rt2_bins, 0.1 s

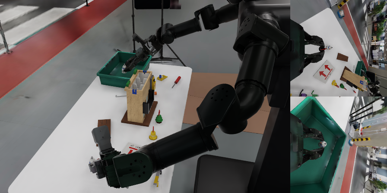R 663 -345 62, 69 32 -65, 42 -91 0, 31. L 493 460 94, 50 -58 -64, -76 -65 1, 20. Camera 152 1109 837, 21 -82 -54, -97 -25 0

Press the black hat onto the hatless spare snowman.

0 128 128 128 128 128 128 198 128 128 128 128 128 128 227
